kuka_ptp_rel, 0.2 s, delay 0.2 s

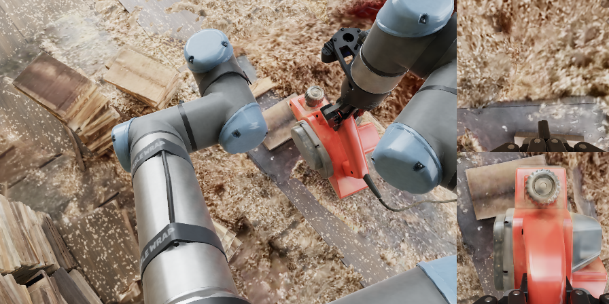R joints -45 -102 -96 -72 90 25, 492 24 170, -1 0 -100, 32 -95 0, 33. L joints -74 -104 -111 -62 79 -101, 523 219 63, -6 -22 -97, 89 42 -15, 0. Camera 194 281 811, 37 -3 -93, -9 -100 0

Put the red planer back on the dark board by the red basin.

R: PTP_REL {A1 -0.04, A2 1.15, A3 -1.26, A4 -0.35, A5 -0.03, A6 0.91}
R: GRIP(0.2)
